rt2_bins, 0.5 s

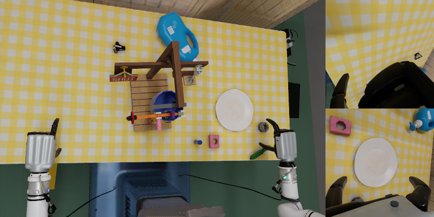R 341 -394 198, 48 32 -82, 85 5 52, 104, tips -4 40 132, -5 160 140, -14 89 85, -32 88 81, -51 93 79. L 338 408 165, 45 -35 -82, 88 2 47, 104, tips 12 36 133, 12 156 142, 20 86 84, 37 87 77, 56 94 73. Camera 347 258 1032, 10 -25 -96, -1 -97 25

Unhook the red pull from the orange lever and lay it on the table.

0 133 95 95 126 159 122 78 127 140 130 127 116 130 128 128 128 128 128 128 128 128 128 139 85 136 81 146 117 160 129 151 130 131 105 128 128 128 128 128 128 128 128 128 128
